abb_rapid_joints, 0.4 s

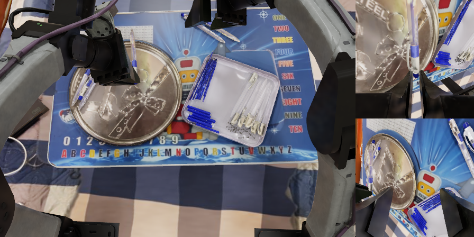R joints 15 128 110 -41 -35 11, 470 -22 122, 26 66 -71, 32 -75 -58, 73. L joints -8 97 67 -36 21 -22, 340 126 101, 32 -41 -85, 9 -88 46, 10. Camera 53 8 733, 30 3 -95, 4 -100 -2
T_ROB_R: MoveAbsJ [14.8,128.0,110.2,-41.4,-34.8,11.3], vmax, fine, tool0;
T_ROB_R: g_MoveTo 72.5;
T_ROB_L: MoveAbsJ [-8.1,97.0,67.0,-36.5,21.3,-22.4], vmax, fine, tool0;
T_ROB_L: g_MoveTo 10.1;

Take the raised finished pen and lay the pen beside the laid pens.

T_ROB_R: MoveAbsJ [14.9,124.0,105.6,-34.9,-40.4,25.7], vmax, fine, tool0;
T_ROB_R: g_MoveTo 73.8;
T_ROB_L: MoveAbsJ [-10.7,99.4,66.9,-23.4,27.1,-36.4], vmax, fine, tool0;
T_ROB_L: g_MoveTo 0.0;
